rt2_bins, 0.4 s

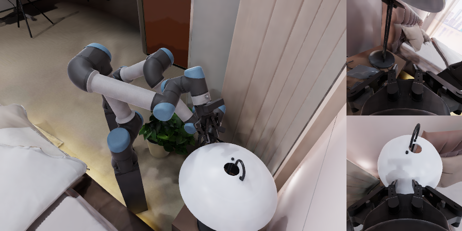R 394 -487 910, 12 -57 -81, -94 -33 10, 44. L 445 -378 615, -60 -68 -43, -80 47 37, 44. Camera 45 -1008 1660, 22 66 -72, 95 -32 0

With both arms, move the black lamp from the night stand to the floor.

0 131 70 168 148 87 104 122 134 50 134 117 88 131 124
